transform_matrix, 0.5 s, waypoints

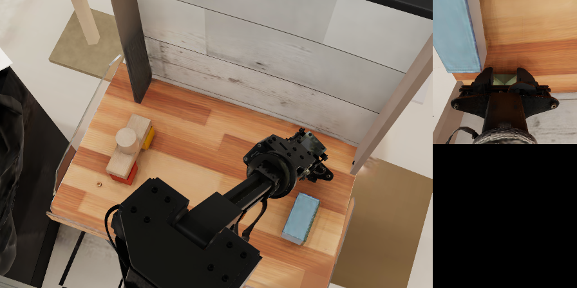R 355 -110 18, 33 -4 -94, 10 100 -1, 38. Camera 69 -92 782, 34 12 -93, 34 -94 0
matrix: -0.940 0.097 0.326 0.355 0.087 0.995 -0.045 -0.110 -0.329 -0.014 -0.944 0.018; gripper: 0.038

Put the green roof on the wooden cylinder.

matrix: -0.945 0.088 0.314 0.354 0.081 0.996 -0.035 -0.107 -0.316 -0.008 -0.949 0.019
